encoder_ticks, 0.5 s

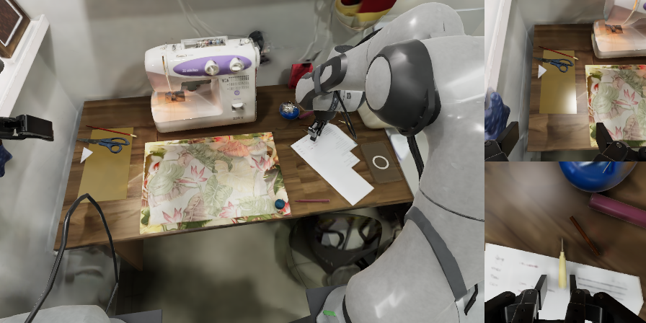R joints 0 31 -6 -117 5 145 -52, 582 -369 20, -3 0 -100, 67 -74 -2, 30. L joints 4 -63 6 -161 0 126 8, 352 354 392, 48 -2 -88, -2 -100 1, 88. Camera -18 6 817, 54 -9 -84, -13 -99 3
2043,2397,1984,717,2101,3701,1451,30,2097,1332,2116,221,2053,3478,2140,88

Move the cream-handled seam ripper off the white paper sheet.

2041,2408,1989,719,2102,3728,1453,30,2097,1332,2116,221,2053,3478,2140,88
